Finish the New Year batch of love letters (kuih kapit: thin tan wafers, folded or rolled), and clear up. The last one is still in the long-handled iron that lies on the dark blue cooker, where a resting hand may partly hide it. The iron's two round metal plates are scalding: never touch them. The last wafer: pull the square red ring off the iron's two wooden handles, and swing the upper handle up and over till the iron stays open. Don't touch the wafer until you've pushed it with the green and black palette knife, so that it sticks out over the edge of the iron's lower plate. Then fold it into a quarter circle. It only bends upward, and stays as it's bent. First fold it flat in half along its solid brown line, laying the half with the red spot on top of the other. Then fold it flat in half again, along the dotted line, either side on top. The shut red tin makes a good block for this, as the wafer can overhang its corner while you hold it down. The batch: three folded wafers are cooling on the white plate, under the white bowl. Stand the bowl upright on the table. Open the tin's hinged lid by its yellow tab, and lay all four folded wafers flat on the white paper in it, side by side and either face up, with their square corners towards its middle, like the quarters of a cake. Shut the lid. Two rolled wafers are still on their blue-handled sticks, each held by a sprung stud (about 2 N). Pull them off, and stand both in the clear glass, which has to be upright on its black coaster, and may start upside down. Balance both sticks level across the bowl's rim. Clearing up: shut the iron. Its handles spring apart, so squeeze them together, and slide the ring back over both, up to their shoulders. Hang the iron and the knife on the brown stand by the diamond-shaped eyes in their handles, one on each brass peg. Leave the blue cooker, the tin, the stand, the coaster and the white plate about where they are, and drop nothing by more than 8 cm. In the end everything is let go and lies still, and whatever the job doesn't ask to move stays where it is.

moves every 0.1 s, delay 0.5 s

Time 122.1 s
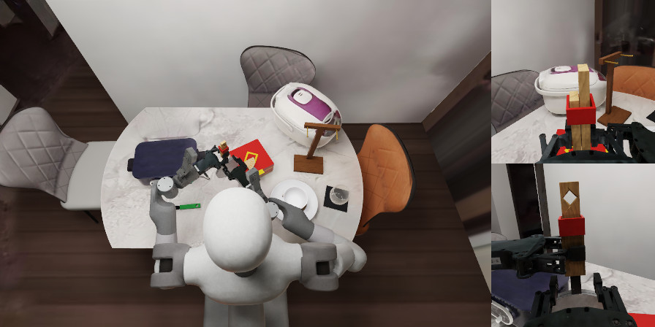C562 R476736379439490578579499561046e588763295 L476727383579500562562500421021e417775280

R500498500500500500473
R499499500500499500481
R499499500500499500481
R500498500500500500481
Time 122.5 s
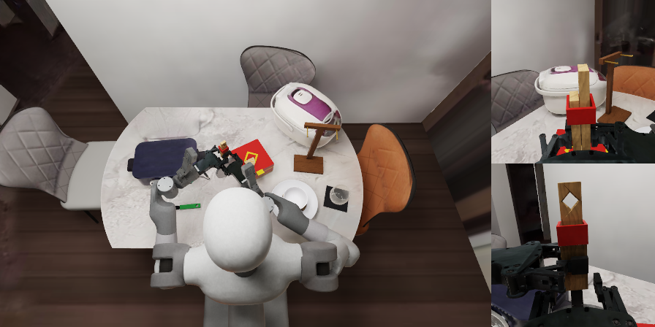C562 R472736383439489578579499561040e584764299 L476727383579500562562500421021e417775280

hold
hold
hold
hold
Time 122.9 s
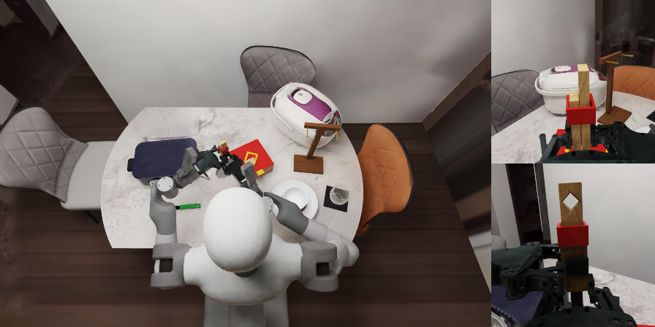C562 R472736384439489578579499561028e584764299 L476727383579500562562500421021e417775280

L501500500500500500526
L500500500500500500526
L500500500500500500522
L500501500500500500506
L489501491
L478502482
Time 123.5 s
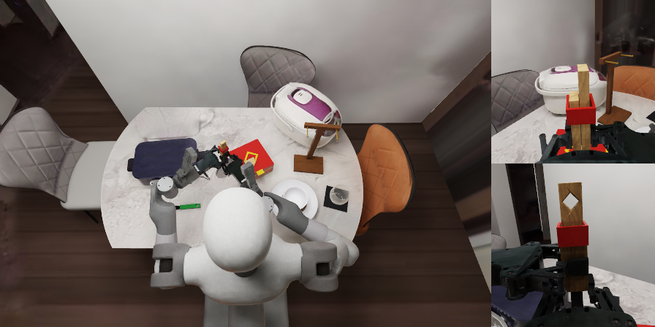C562 R472736384439490579579499561028e584764299 L476727383579500562562500421023e417775280

R526497500501503508490 L476508482495502507500
R553496500501506515490 L482512486491505513500
R566500498501510511490 L488519494489509519500
R566497496503513507490e529489458 L492528501488512523500
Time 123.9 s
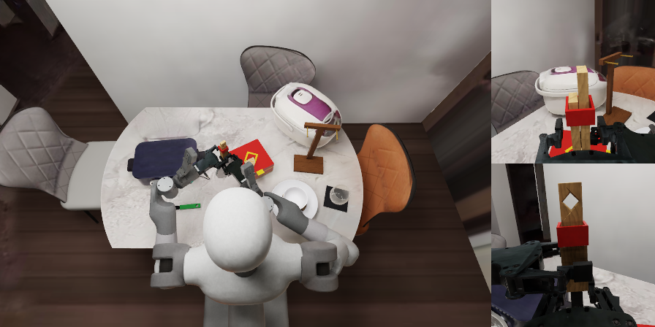C562 R472735384439490578579499561028e584764298 L475727382579500562562501421045e416775280

R566498498504514504490e525487460 L487536503488513526500
R566506501503515502490 L482538502488513526500
R566512504502515499490 L472541497487512526500
R564516506501515497490 L465542492487511526500e459436512
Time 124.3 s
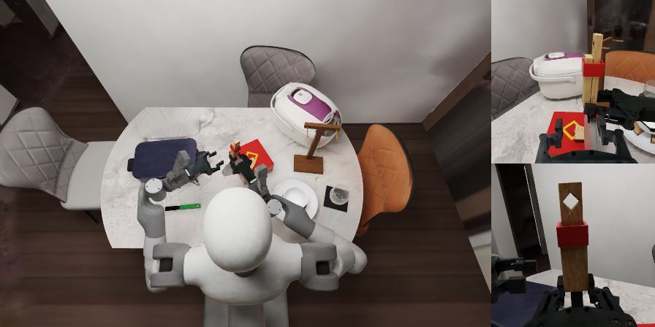C562 R486733383446480581582508557028e591762291 L468730376582514556556501417046e406770279

R563521509500515496490 L459543486489510526500e466440503
R561526511500515496490e508489479 L454544480489509526500
R559532514498516494490e501497481 L456541475490508524500
R558536516496517494490 L458539473492507523500
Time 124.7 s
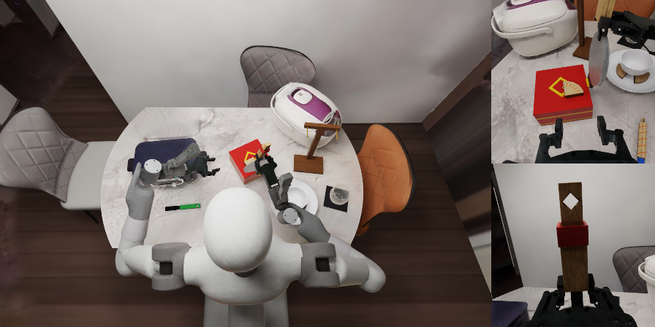C562 R513731383465471589591511540028e601756277 L463745375579551534537504407046e386752290

R550536517494517495490 L457538471493505524500
R542535518491517496490 L459537468494505524500
R526525519489513498490 L462535469495505524500
R515514521489510499490 L465534470496504523500
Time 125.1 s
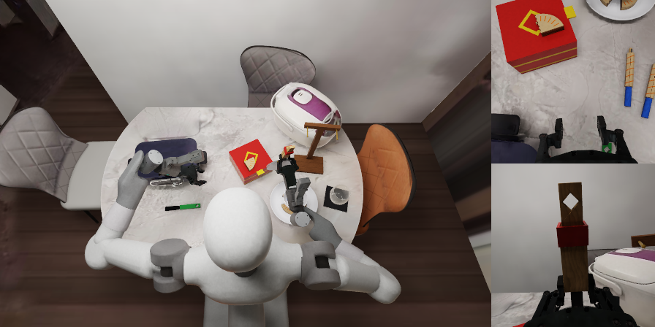C562 R538739386483471594598506520028e607749269 L447762368558580513522500402046e374731292

R507503523495506500490e487516511 L473527478498504520500
R503497524e487515512 L480522483499503517500
R502499514 L491511492500502510500
R502499505 L499503496
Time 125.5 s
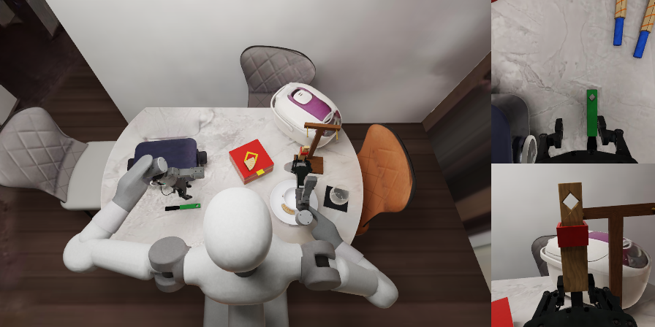C562 R556753393504483598600501496028e605751267 L430778357528596502514498401046e370717289

hold
hold
hold
hold
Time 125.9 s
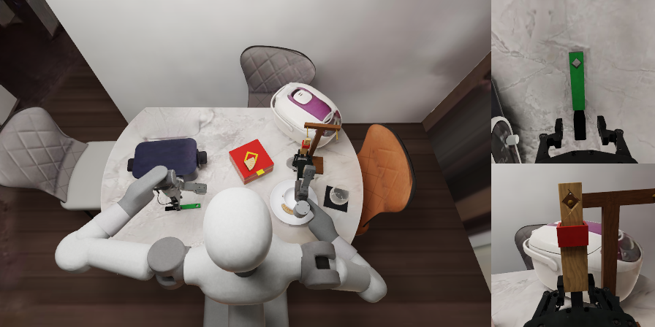C562 R559755402511489599599501489028e600756271 L419789348500600500509500400046e369712289

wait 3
R500502503500499500490 L500509501
R500503505499497500490 L500517502500499500500
R501502507 L500522500
R502499509 L500522499
R501499510 L500521499
R500500509 L500521498
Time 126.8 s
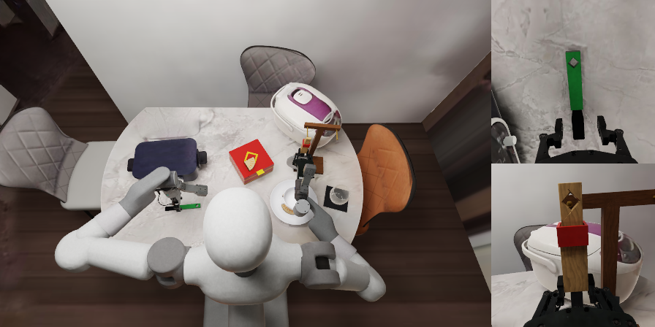C562 R560755402511489599599500489028e600757272 L419789349500600500509500400046e369712290

R500501509 L500516498e501498504
R500501510 L501512498e501496504
R500501509 L499504502501500500463
R499501508 L500501501500500500463
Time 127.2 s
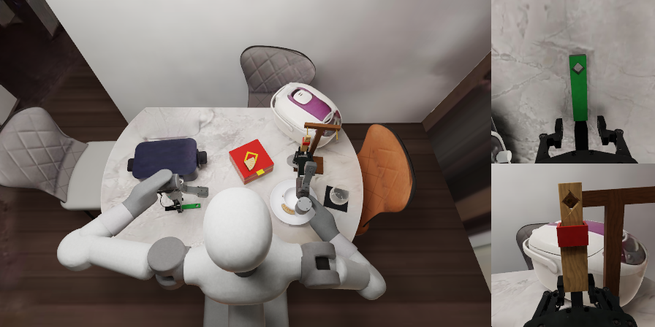C562 R560756406509490599600500491028e600757274 L419797350499600501510501400046e370714291

R499504504 L500500501500500500474
R499505502 L500500501500500500489
R499504500 L499500501500499500489
R499502500 L499500501500499500489
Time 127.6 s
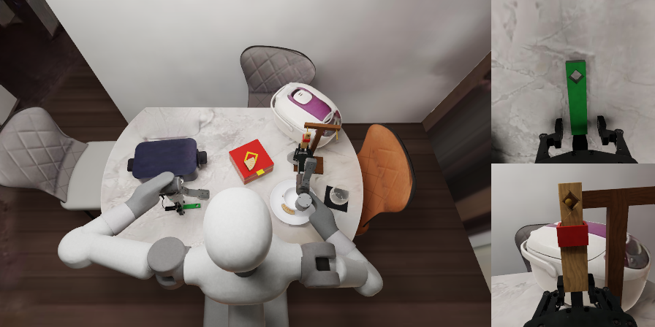C562 R561756409509490599600500491028e599758276 L419802349500600500510500400034e370714292

hold
hold
hold
hold
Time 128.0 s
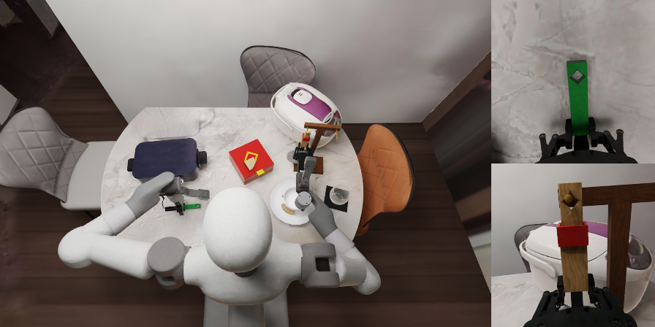C562 R561757411509490599600500491028e598758277 L420802349500600500510500400020e370714292

R500501499500500500523 L500486501
R500501499500500500523 L500471501
R500501499500500500519 L503467503499498493490
R500501500500500500505 L505471503496495486490
R498502484 L511475505492490480490
R497502468 L519477507490488476490
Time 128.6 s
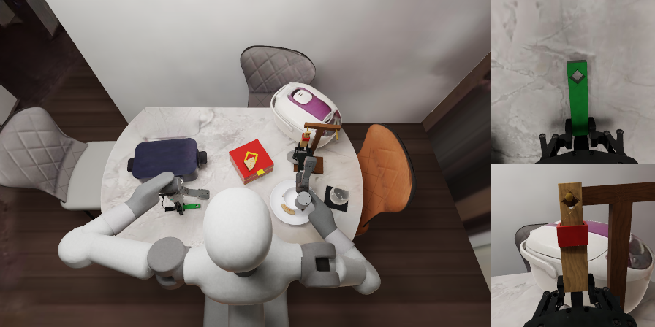C562 R560757411509490599600500491029e598758277 L419802349500600499511499401021e370714292

R496503462498497502500 L528476510490488475490
R496503464496494504500 L535476510489488475490
R491501471493484510500 L544475512489489474490
R485500477490475515500e532451481 L548474513489489475490
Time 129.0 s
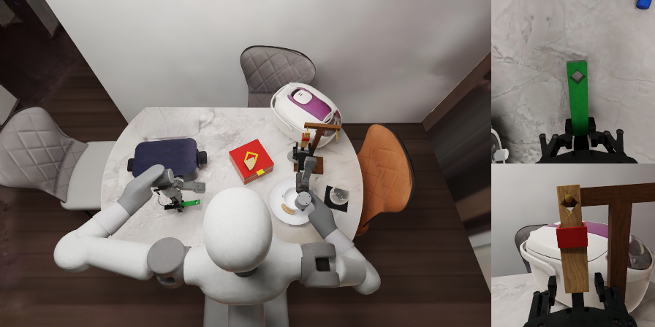C562 R560756410509489599600501491049e599758276 L422790348514599493515491402020e369711290

R479495480490473515500e528449488 L551474513490489476490e505506516
R474495480490474516500 L553474513490489476490e505508514
R468494480490474516500 L552475513490490477490
R464494480490474516500 L553476512490490477490
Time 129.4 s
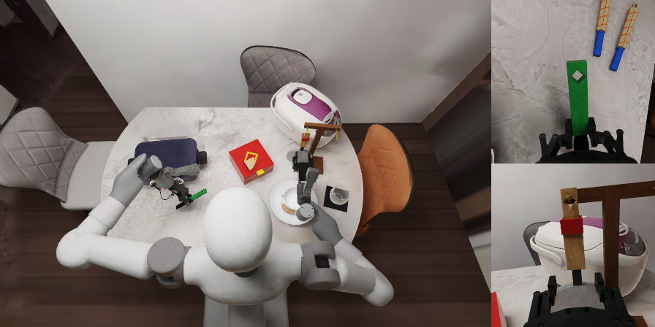C562 R558757397502493600600507499049e605750268 L436779352551584484525467409020e370712292

R460493481490473516500 L553476512490490477490
R458492482490473516500 L554475512489490476490
R457489483490474517500 L552476511490490477490
R456487483490474518500e488534515 L549477510490490478490
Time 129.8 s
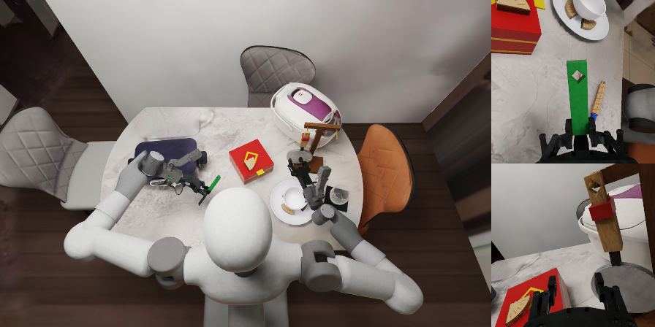C562 R545755388459503591585538537049e616732264 L460766358583554484522442421020e373717299

R456486484491474518500e482541519 L539481506492493481490e512529504
R457485485491474519500 L529486503494495485490e511526502
R463487486492476517500 L515492501496497491490
R468489488492478515500 L506497498499500497490
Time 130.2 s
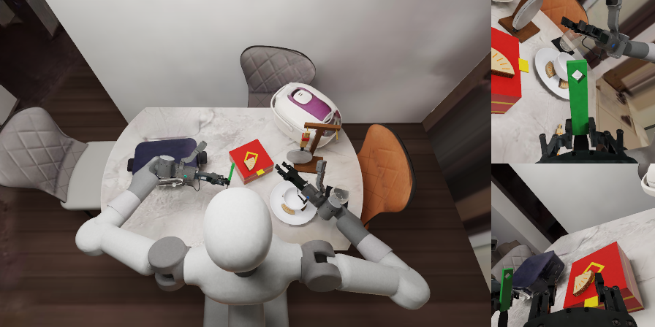C562 R527752379426501568553563557049e616731269 L482755364597521493512425434020e376725303

R482494494495488509500 L501498499
R494497500499497503500
hold
hold
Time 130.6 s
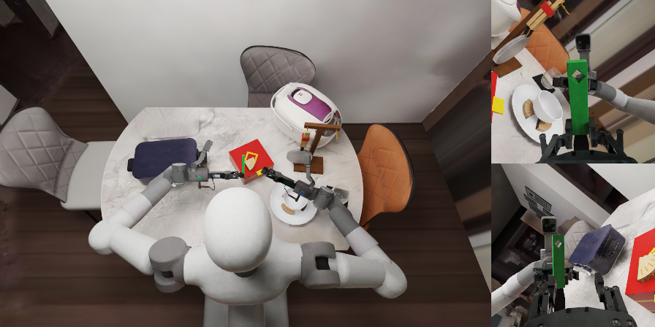C562 R510748372408486536512579560049e610744276 L494749366600501500501418443020e380733305

hold
hold
hold
hold
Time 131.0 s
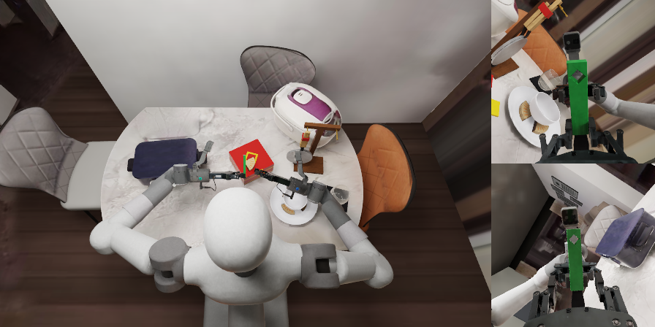C562 R505746370406480527500582557049e606750282 L494748366600500500500418443020e380733305

R492498503
R483496507
R479494508
R478494507
R478495506
R478495506
R484496505
R489497503
R495499502500501500460
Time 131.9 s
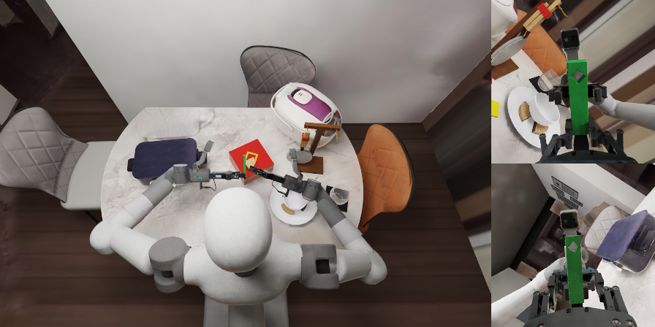C562 R499745373406480528499582557049e602753285 L494748366600500500500418442020e380733305

R498500500500501500460e496504498
R499501499500500500470
R500501499500500500488
R500500500500500500488
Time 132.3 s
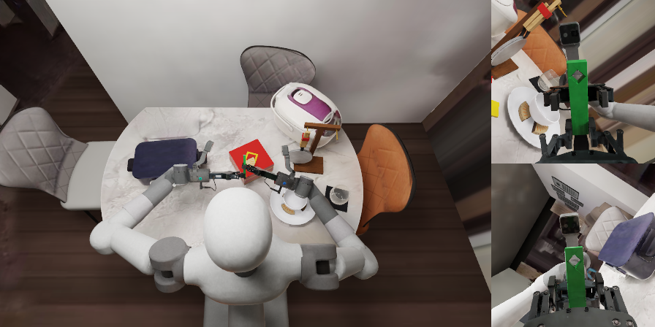C562 R492743375406480527499582557050e598756289 L494748366600500500500418442020e380733305

R500500500500500500488
hold
hold
L500500500500500500527
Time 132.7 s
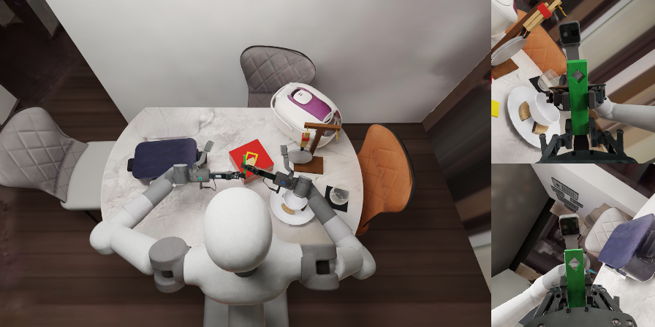C562 R491743376406480528500582557021e597758289 L494748366600500500500418442020e380733305

L500500500500500500527
L500500500500500500520
hold
L485500500
L469500499
R526500504505511494490 L456498506504496510500
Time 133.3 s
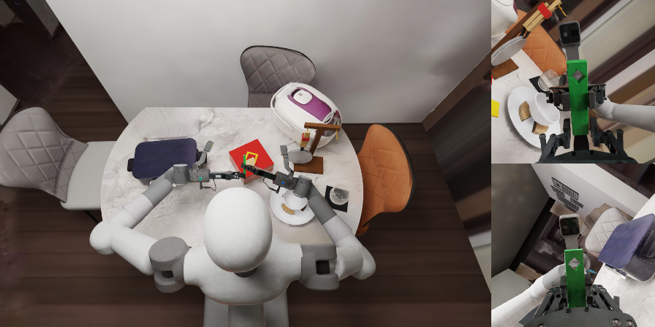C562 R491743376406480528499582557021e597758289 L494748366600500500500418442042e380733305

R552499508510521489490 L451492511508494519500
R564500507511524487490 L454495511515491522486
R563501505510523487490 L460507508519487522486
R563501504509522487490e522465456 L457518499520484520483
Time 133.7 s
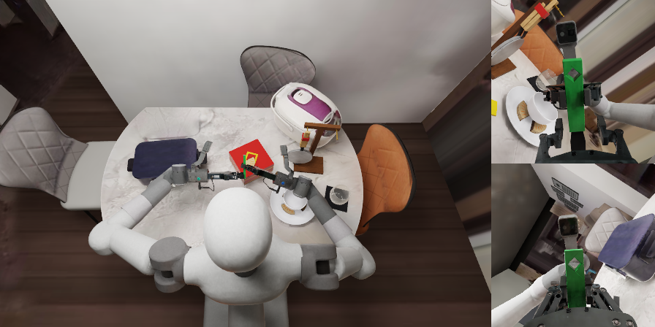C562 R491743376406480528499582557021e598757288 L491748365600499499499418442045e379732303

R562502504509521488490e513470458 L452523493521482519490
R564502505509521489490 L443521491518480518493
R564502505508521489490 L437513490517480516500
R565501505509522489490 L434505494517478516500
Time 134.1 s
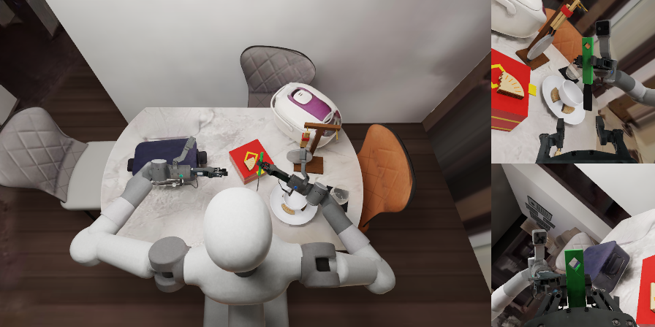C562 R511741379415487552528571564021e608747275 L473748369597523512525431432038e372721292

R565500506510523489490e483509462 L436501495515477515500
R565500508510525488490e480515467 L450500496514478513500e515458474
R566497509511526488490 L461502497513479512500e512468486
R559496509512526488490 L483505495506489507500
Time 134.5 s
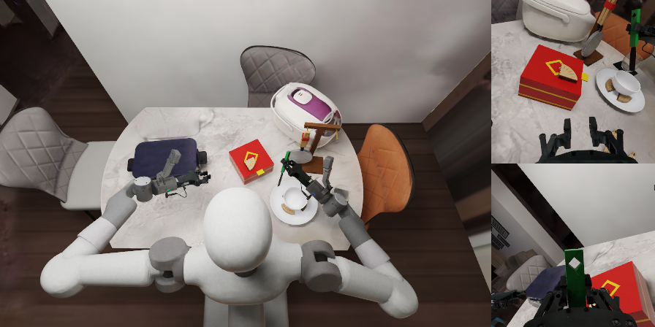C562 R537740381433491574559555560021e613736259 L452754369581537546558465427024e368705271

R555498510512527488490 L496504496500497501500
R543498511513526488490e483527503
R535498512513526488490e481534511
R522497515511522491490 L498501500
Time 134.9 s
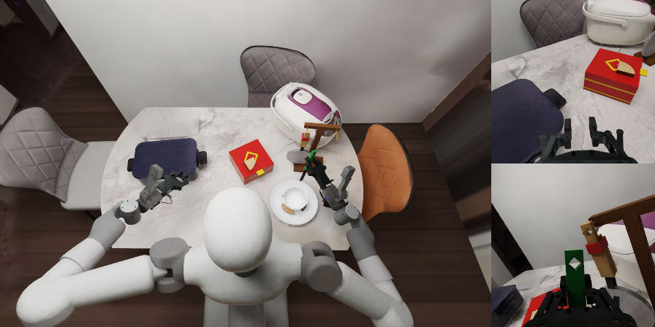C562 R564740384460488591585534542021e608738246 L428753369552535578584496445023e372689255

R510497518509518492490 L498501500
R504497521506509496490
R501498523
R501498515
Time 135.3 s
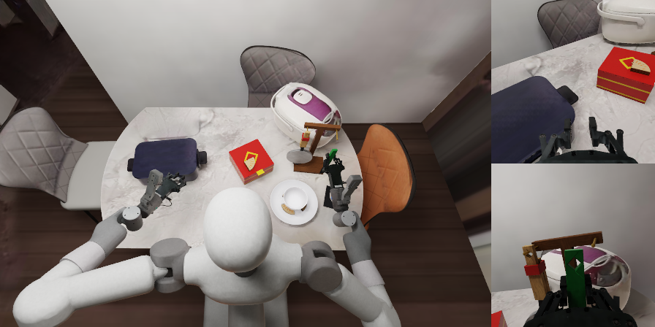C562 R585739388494476597599509509021e602745245 L426754369547534582587500450023e373686254

R499498506e497505505
Re497503500
hold
hold
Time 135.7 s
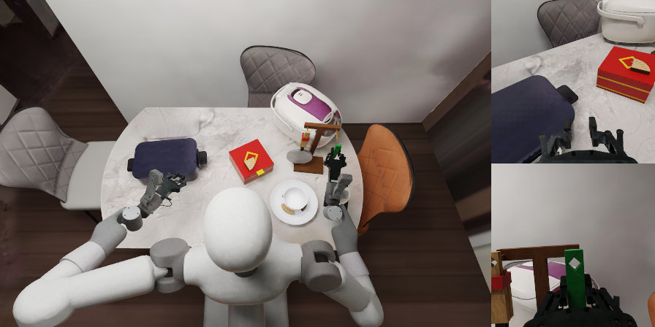C562 R591739396511466593599500489021e597756253 L426754368547534582587500450023e373686254

hold
hold
hold
R499500503500501500490
